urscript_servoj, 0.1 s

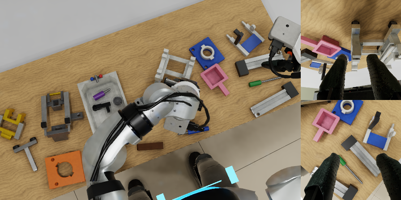R joints -11 -92 7 2 49 44 58, 278 -302 155, 41 33 -85, 64 -77 1, 50. L joints -89 12 -68 20 48 -53 -65, 294 -96 118, 39 -31 -87, 65 76 2, 25. Camera 85 78 951, 24 -10 -97, -38 -92 0
servoj([-0.1940, -1.6011, 0.1186, 0.0429, 0.8505, 0.7681, 1.0088]) # right
rq_move(84) # right
servoj([-1.5461, 0.2103, -1.1801, 0.3420, 0.8388, -0.9329, -1.1385]) # left
rq_move(168) # left

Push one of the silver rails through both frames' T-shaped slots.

servoj([-0.3557, -1.5564, 0.3204, 0.1552, 0.6280, 0.6303, 1.2478]) # right
rq_move(83) # right
rq_move(166) # left
